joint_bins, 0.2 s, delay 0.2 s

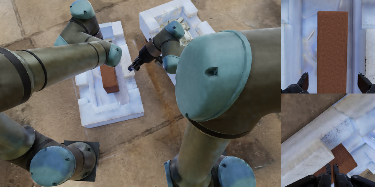R joints 98 -62 117 -140 -52 -62, 454 84 179, -16 61 -78, -90 23 37, 7. L joints 69 -73 120 -137 -90 144, 505 235 191, 0 0 -100, 28 -96 0, 85. Camera 75 0 925, 31 3 -95, 5 -100 -2

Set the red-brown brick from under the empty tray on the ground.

128 127 129 128 127 129 1 128 128 128 128 128 128 248
